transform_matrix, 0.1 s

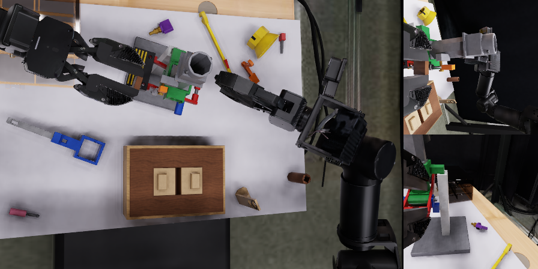R 420 -58 196, 45 76 -46, -13 -46 -88, 27. L 402 123 263, -26 -93 -24, -95 29 -10, 21. Camera 292 202 876, 4 -30 -95, -1 -95 30
right matrix: 0.884 -0.125 0.451 0.420 -0.454 -0.461 0.762 -0.058 0.112 -0.878 -0.465 0.196; gripper: 0.027
left matrix: -0.159 -0.952 -0.261 0.402 -0.204 0.290 -0.935 0.123 0.966 -0.096 -0.241 0.263; gripper: 0.021

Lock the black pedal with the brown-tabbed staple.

right matrix: 0.883 -0.126 0.451 0.420 -0.455 -0.462 0.762 -0.058 0.113 -0.878 -0.465 0.196; gripper: 0.026
left matrix: -0.096 -0.963 -0.251 0.420 -0.174 0.265 -0.949 0.111 0.980 -0.047 -0.193 0.263; gripper: 0.000
